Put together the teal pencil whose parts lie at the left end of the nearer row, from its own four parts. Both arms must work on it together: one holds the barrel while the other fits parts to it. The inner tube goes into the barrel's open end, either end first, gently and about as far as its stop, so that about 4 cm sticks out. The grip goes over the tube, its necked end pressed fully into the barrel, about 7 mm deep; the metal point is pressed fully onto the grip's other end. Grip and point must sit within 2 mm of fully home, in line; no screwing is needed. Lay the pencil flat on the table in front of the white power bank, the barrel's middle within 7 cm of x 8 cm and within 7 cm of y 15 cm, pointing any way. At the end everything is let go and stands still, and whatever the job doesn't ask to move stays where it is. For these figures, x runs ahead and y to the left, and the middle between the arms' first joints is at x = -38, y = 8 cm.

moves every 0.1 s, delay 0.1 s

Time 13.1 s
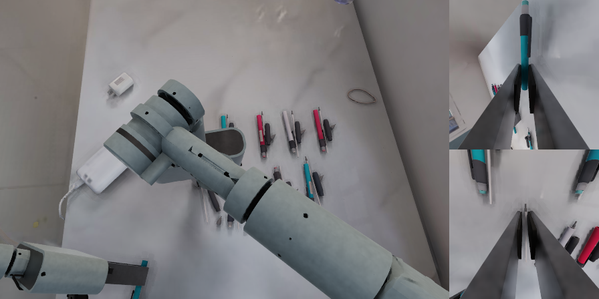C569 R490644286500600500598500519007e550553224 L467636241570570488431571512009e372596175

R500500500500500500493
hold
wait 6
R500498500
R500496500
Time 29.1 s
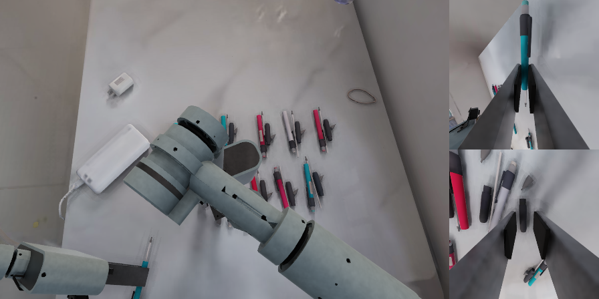C569 R496641277500600498408500460024e559567217 L468636241570570487431571512009e372596175

R500502500e506497504
R500502500e506497504
R502502501
R501503500
R500503499
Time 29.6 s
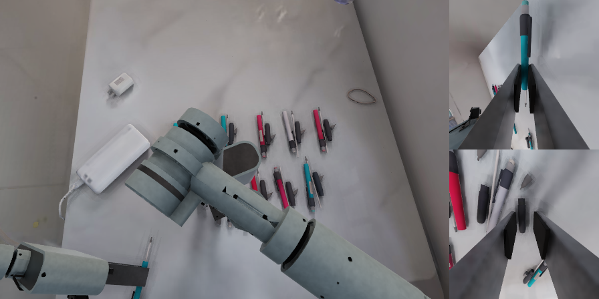C569 R496642277500600498408499460024e560566218 L468636241570570487431571512009e372596175

R500503499
R500502500
R500502500
R500502500
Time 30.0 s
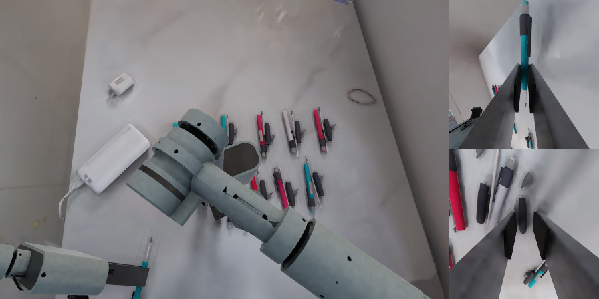C569 R496643277500600499408499461024e560566218 L468636241570570487431571512009e372596175

R500503500
R500503500
R500503499
R500500500
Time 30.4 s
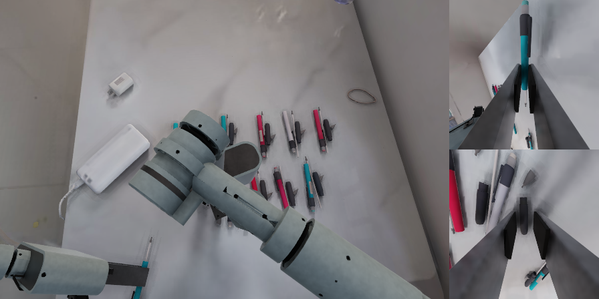C569 R496644277500600499408500461024e560566218 L468636241570570487431571512009e372596175

R500500500
R500500499
R500499499
hold
R500500499500500500491
R500500499500500500491
R500500500500500500493
R500499500500500500495
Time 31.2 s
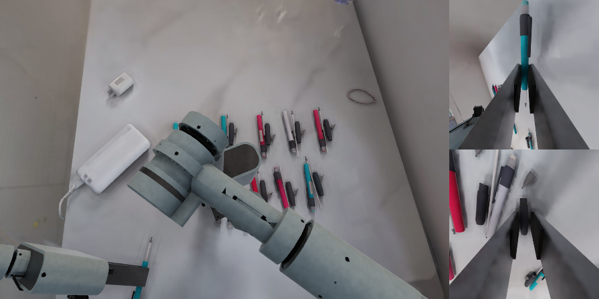C569 R496644277500600499408500461015e560567218 L468636241570570487431571512009e372596175

R500499500500500500495
hold
hold
hold
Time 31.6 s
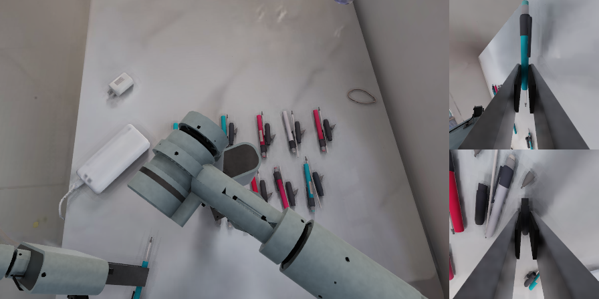C569 R496644277500600499408500461010e560567218 L468636241570570487431571512009e372596175

hold
R500500500500500500490
R500500500500500500490
R500500500500500500491
hold
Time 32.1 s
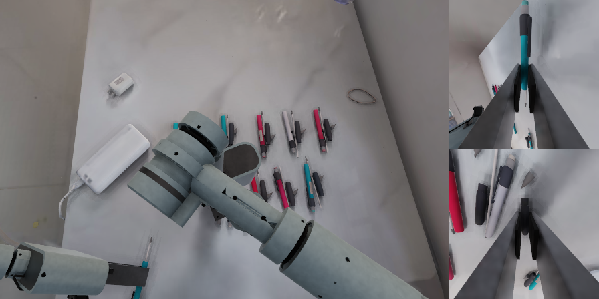C569 R496644277500600499408500461009e560567218 L468636241570570487431571512009e372596175

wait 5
R500498500
R500496500
R497493500499503504491
R494491499497506507491
R490493499496510513491
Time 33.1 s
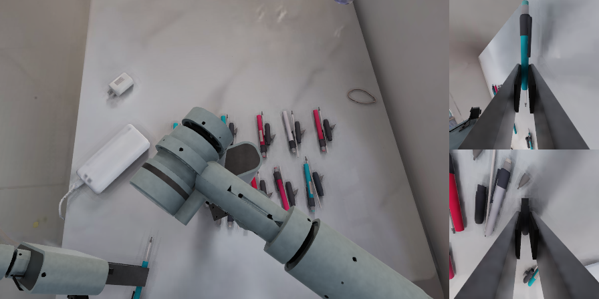C569 R495641277496600497407496463009e561567217 L468636241570570487431571512009e372596175

R485494499495513518491
R486496499495515519491e523515491
R485496499496515519491e525518487
R487498499498514518491
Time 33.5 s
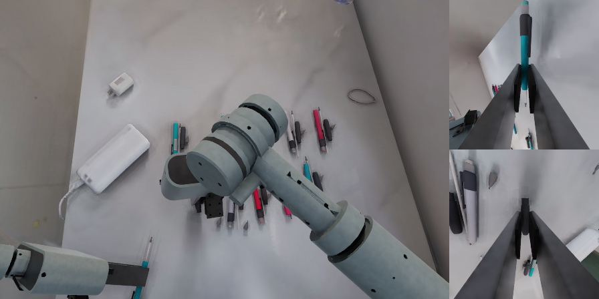C569 R488638276469595494406469483009e568573214 L468636241570570487431571512009e372596175

R486498499499513518491
R486501498499511516491
R485502498499510513491
R484502498500509512491
